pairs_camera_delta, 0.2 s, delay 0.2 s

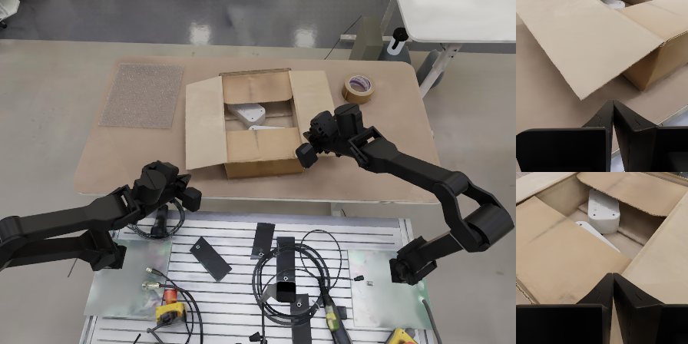R 142 -107 898, -55 -26 80, 71 -64 29, 0. L -203 16 892, 46 -39 80, 86 42 -30, 0. Camera 904, -1 -44 -90

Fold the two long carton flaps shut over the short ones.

R: position x=+79 y=+46 z=-11 rotation rx=+3.0 ry=+0.4 rz=+8.2 grip=+1 | L: position x=+0 y=+0 z=+0
